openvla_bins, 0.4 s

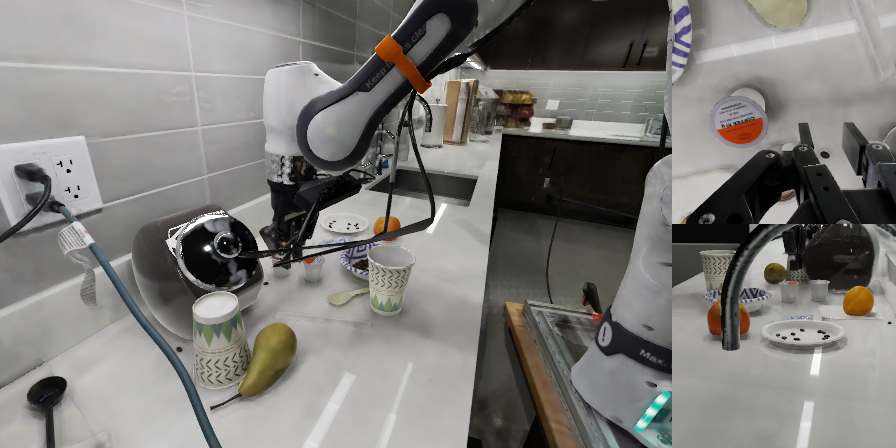R -88 69 643, -6 89 45, -59 33 -74, 30. Camera 401, 3 -92 -40

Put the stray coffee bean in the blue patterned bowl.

122 127 126 128 51 91 86
